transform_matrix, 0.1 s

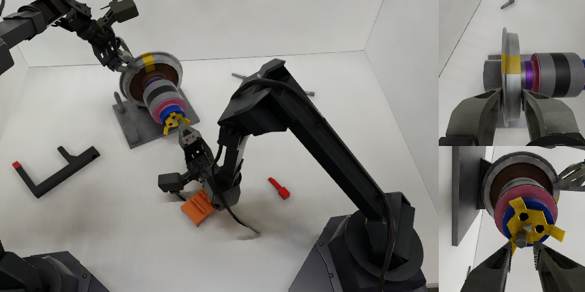R 354 17 104, 95 32 0, -6 17 98, 20. L 514 124 182, 13 -47 -87, -96 -29 1, 23. Camera -119 -3 715, 56 -8 -83, -15 -99 -1
right matrix: -0.319 -0.058 0.946 0.354 0.931 0.169 0.324 0.017 -0.179 0.984 0.000 0.104; gripper: 0.020
left matrix: 0.260 -0.956 0.133 0.514 -0.830 -0.292 -0.475 0.124 0.493 0.013 -0.870 0.182; gripper: 0.023

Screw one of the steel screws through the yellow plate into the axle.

right matrix: -0.311 -0.055 0.949 0.364 0.935 0.162 0.316 0.020 -0.171 0.985 0.001 0.101; gripper: 0.019
left matrix: 0.263 -0.955 0.137 0.516 -0.834 -0.296 -0.466 0.125 0.486 0.009 -0.874 0.180; gripper: 0.001
